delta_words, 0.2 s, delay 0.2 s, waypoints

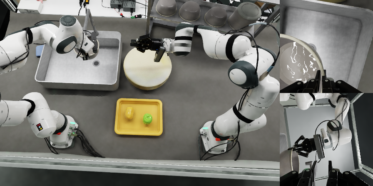R -30 830 628, -97 -23 -9, 21 -97 13, 26. L -330 964 617, -3 100 8, 17 9 -98, 8. Camera 1220, 1 94 35, 100 -1 0

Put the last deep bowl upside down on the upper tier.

R left 29 near 9 tipnear 7 ccw 3 tipleft 6 L right 6 up 2 away 3 tipright 1 close 8
